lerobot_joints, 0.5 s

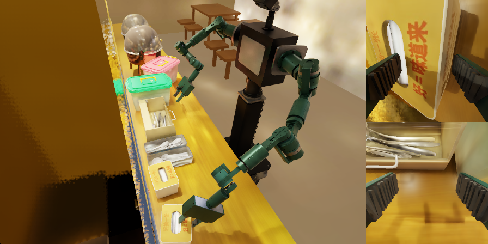R joints -47 60 17 -112 12 94 87, 438 -257 142, 61 -2 -79, -1 -100 1, 71. L joints 18 37 26 -35 -145 32 134, 655 655 91, 51 -14 -85, -81 24 -53, 64. Camera 802 1058 1012, -23 -74 -63, -95 30 0
{"right_j1.pos": -47.0, "right_j2.pos": 59.8, "right_j3.pos": 16.9, "right_j4.pos": -111.6, "right_j5.pos": 11.8, "right_j6.pos": 93.8, "right_j7.pos": 86.8, "right_grip.pos": 89, "left_j1.pos": 17.7, "left_j2.pos": 37.4, "left_j3.pos": 26.1, "left_j4.pos": -34.7, "left_j5.pos": -145.3, "left_j6.pos": 31.7, "left_j7.pos": 133.6, "left_grip.pos": 80}

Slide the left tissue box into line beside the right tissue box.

{"right_j1.pos": -47.0, "right_j2.pos": 59.8, "right_j3.pos": 16.9, "right_j4.pos": -111.6, "right_j5.pos": 11.8, "right_j6.pos": 93.8, "right_j7.pos": 86.8, "right_grip.pos": 90, "left_j1.pos": 12.3, "left_j2.pos": 35.4, "left_j3.pos": 34.5, "left_j4.pos": -46.0, "left_j5.pos": -139.3, "left_j6.pos": 23.6, "left_j7.pos": 120.3, "left_grip.pos": 59}
